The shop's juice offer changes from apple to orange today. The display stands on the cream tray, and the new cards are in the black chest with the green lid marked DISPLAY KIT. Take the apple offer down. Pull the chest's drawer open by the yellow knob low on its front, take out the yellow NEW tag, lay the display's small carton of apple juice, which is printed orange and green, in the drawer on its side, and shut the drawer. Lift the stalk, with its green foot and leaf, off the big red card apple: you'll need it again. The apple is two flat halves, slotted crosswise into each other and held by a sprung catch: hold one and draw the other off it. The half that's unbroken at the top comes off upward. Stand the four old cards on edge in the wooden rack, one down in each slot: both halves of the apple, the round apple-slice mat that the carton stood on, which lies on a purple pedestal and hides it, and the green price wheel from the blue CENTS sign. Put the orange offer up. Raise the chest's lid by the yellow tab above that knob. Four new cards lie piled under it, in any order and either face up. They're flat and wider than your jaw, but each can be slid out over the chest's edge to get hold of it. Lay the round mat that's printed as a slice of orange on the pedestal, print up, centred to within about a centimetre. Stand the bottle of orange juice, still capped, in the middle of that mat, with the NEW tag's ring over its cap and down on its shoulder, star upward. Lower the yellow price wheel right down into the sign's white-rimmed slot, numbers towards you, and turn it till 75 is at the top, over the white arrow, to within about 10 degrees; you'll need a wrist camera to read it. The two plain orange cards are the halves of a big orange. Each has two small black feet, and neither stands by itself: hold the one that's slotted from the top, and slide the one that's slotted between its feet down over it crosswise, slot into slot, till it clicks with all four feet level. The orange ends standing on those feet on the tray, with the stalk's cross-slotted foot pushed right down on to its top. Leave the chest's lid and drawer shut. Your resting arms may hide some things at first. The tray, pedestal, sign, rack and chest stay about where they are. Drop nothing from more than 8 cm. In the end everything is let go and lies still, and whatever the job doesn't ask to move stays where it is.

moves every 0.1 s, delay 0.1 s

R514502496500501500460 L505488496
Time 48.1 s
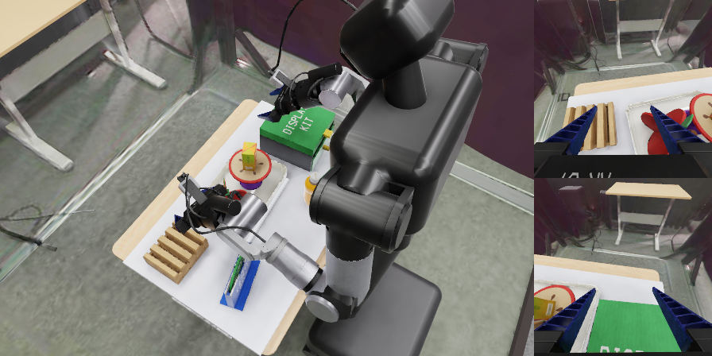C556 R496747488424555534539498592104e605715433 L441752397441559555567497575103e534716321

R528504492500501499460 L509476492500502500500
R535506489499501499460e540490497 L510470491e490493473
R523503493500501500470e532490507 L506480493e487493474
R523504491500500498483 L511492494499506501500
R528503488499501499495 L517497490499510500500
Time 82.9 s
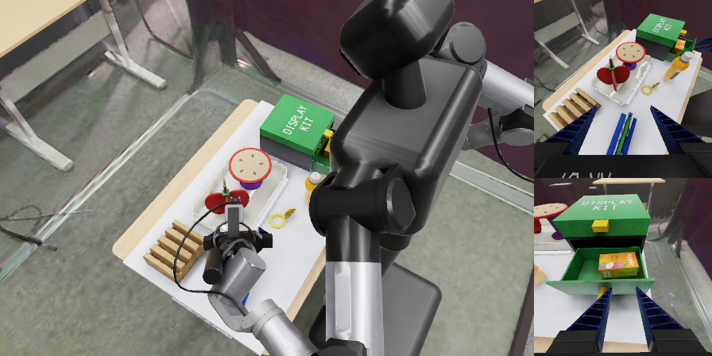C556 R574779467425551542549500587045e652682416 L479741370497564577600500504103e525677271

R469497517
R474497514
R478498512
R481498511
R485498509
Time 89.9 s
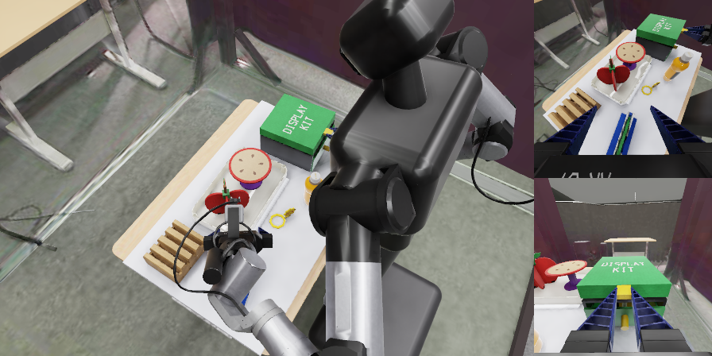C556 R549757469413505549549500587026e642695415 L479741370497564577600500504103e525677271

R482449510
R479450511
R476452513
R474455514
R471458516
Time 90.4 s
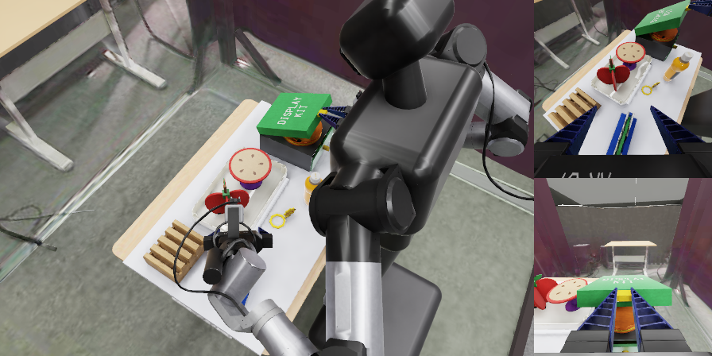C556 R540736474413505549549500587026e647689413 L479741370497564577600500504103e525677271

R469460517
R465464518499499498500
R464468518497500494500
R466473517497500494500
R468477516498500496500
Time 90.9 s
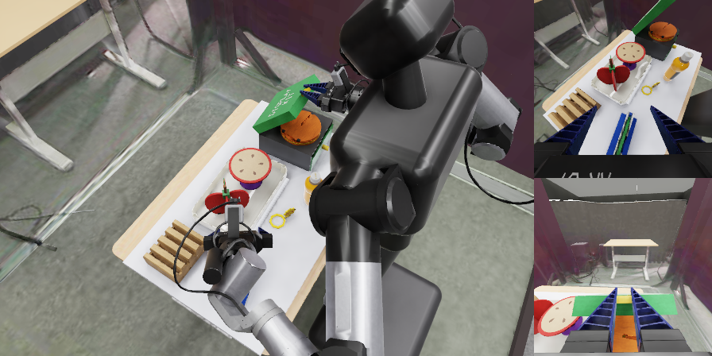C556 R524721483413513548549500587026e641696415 L479741370497564577600500504103e525677271

R474482513498500497500
R474486513498499496500
R470487515497499495500
R473488514498500496500
R473491514498500496500
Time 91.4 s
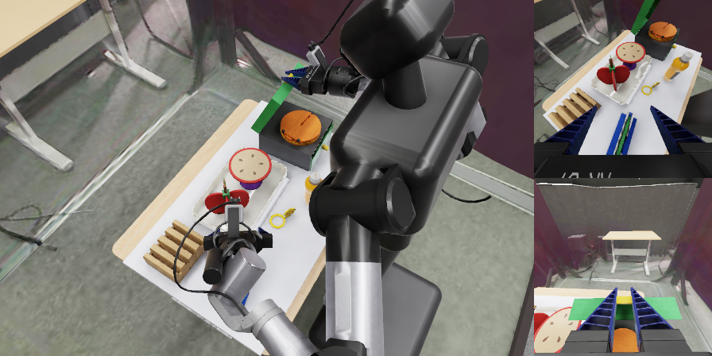C556 R509715492415525547548500588026e624709428 L479741370497564577600500504103e525677271

R469493516497500496500e467510545
R472495514498500496500e473504544
R473498514499499495500
R472500514498500495500
R474501513497500496500
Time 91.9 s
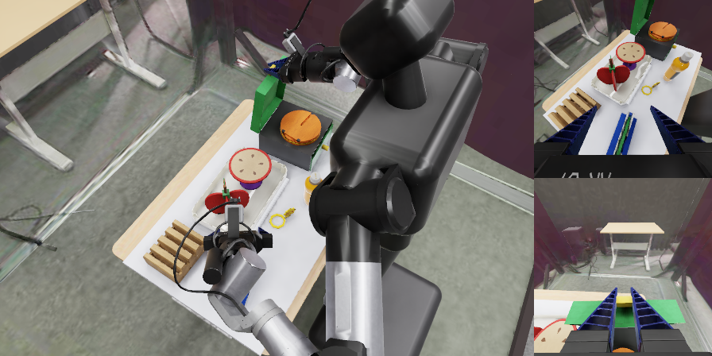C556 R496714499418534546548499588026e610713443 L479741370497564577600500504103e525677271

R484500507e485496520
R488501506499500498500e489495518
R487502506499500497500
R487502506
R492501503
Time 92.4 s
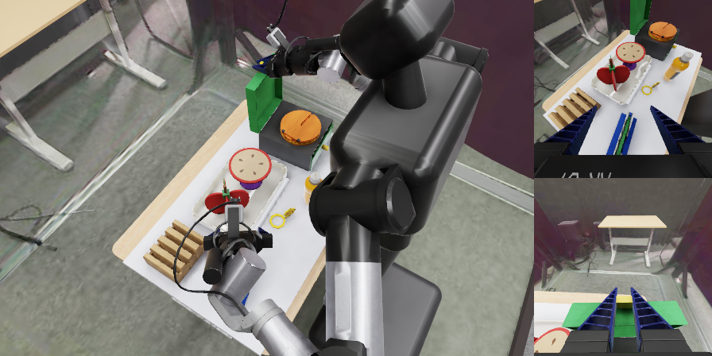C556 R488716503420540545549500587026e600712452 L479741370497564577600500504103e525677271

R494501502499499499500
R493501503
R493501503499500498500
R494502502
R494501502
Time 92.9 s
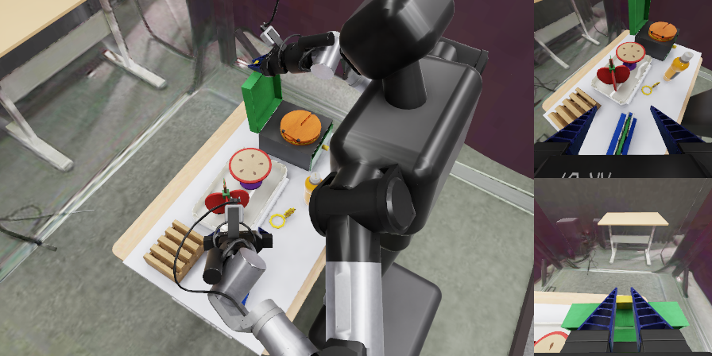C556 R485717505421542544548500588026e596711455 L479741370497564577600500504103e525677271

R494501502499500499500
R495501502
R497500500500500500514
R499500500500499500514
R499498499500499500508e502498504
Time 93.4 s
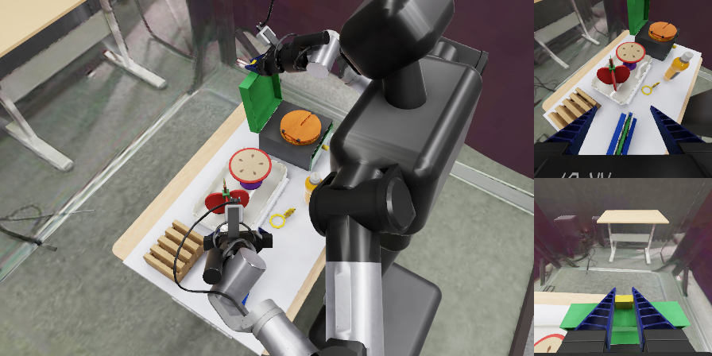C556 R483718506422544543548500588035e593710456 L479741370497564577600500504103e525677271

R499496501
R498496500
R499496500
R499496500
R499496500
R499496499
R499496499
R499497500
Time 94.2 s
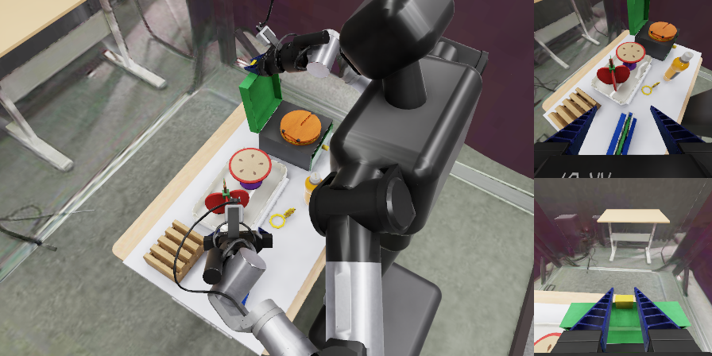C556 R483718506422545543548500588039e594710457 L479741370497564577600500504103e525676271

R499498500
R499498500
R499498500
R499497500
R499497500
R499498500
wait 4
R512492494 L500503493494503501460
R524485488 L499506487489506501460
R525485488 L498504488490506502460
R513492494 L498505486488507502460
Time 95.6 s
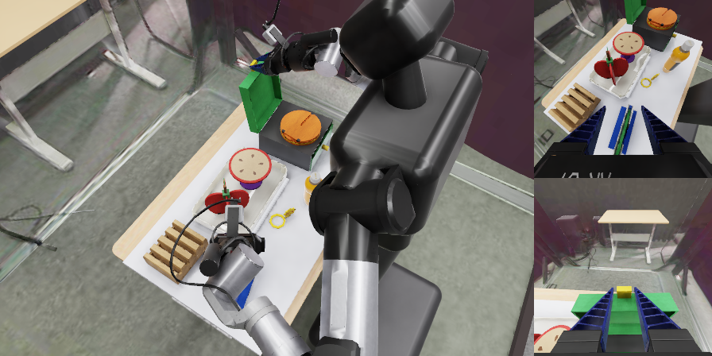C556 R490714502421544543548500588039e598710456 L479743366500573569600502498057e519672271

R504498499 L498506482485509502469
L497506482484510503486
L498507481484510502500
L499504490491506501500
L498504491493505501500
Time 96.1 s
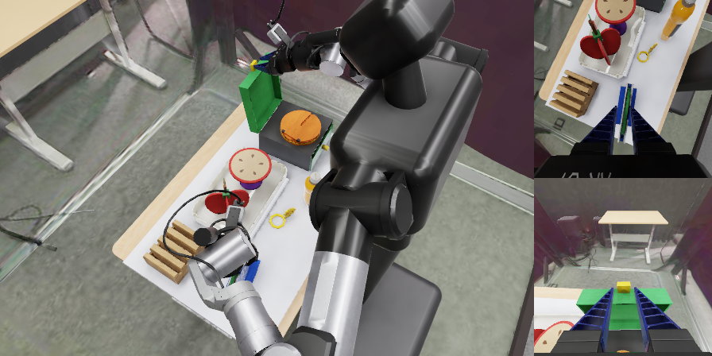C556 R491713502421544543548500588039e599710456 L478746358506588548598503482026e507665272

L499505487490506501500
L497504488490506502500
L499502495495504501500
L500502496496503501500
L500503493495503501500
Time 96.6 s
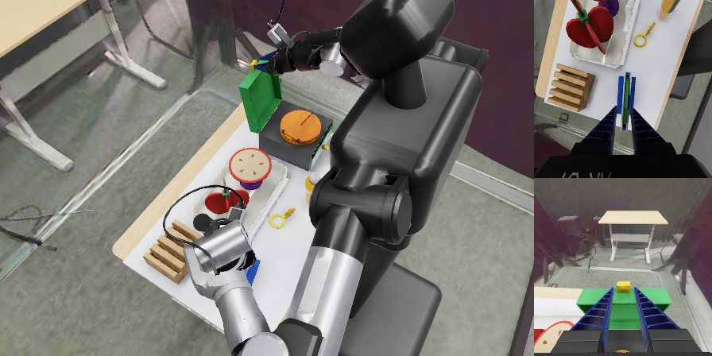C556 R491713502421544543548500588039e600710456 L477748353508593535597502474026e502663275

L500502494495503501500
L499502494495503500500
L499502494495503500500
L498503494494503501500
L499502497496502501500
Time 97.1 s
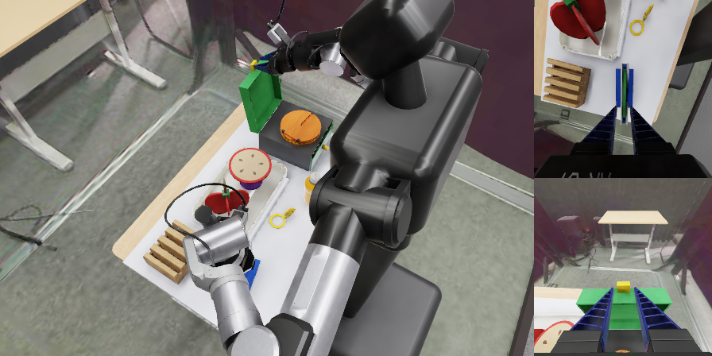C556 R491713502421544543548500588039e600710456 L477749349508596526595500469026e499663276

hold
hold
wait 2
L501507501
L502514503
L503515504501500499500
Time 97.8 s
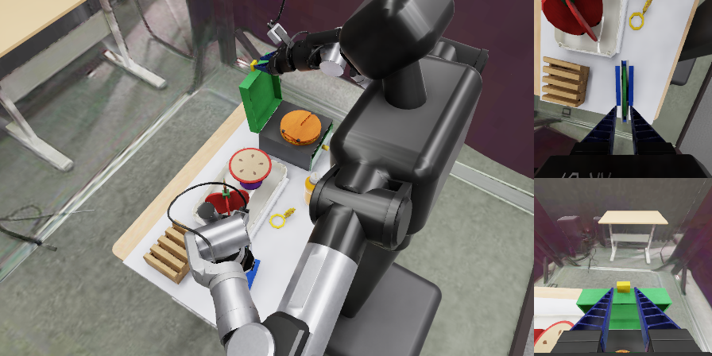C556 R491713502421544543548500588039e600710456 L477751349508597524595500468026e497664277

L502510503
L500508502
L500508503
L501508503
L501507502
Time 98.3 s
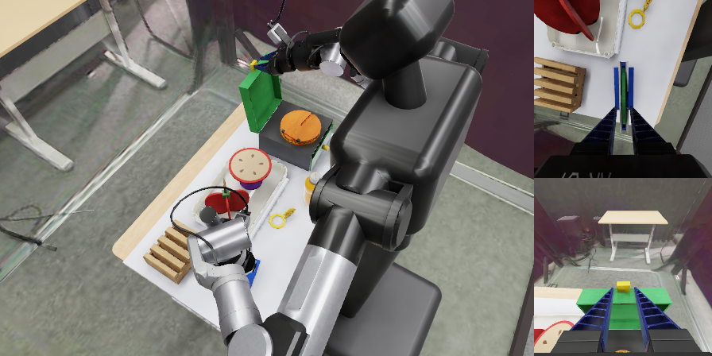C556 R491713502421544543548500588039e600710456 L478756350509597524595500468026e498669278

L500507502
L500507502
L501504502
L500501501500500500473
L500500501500500500473
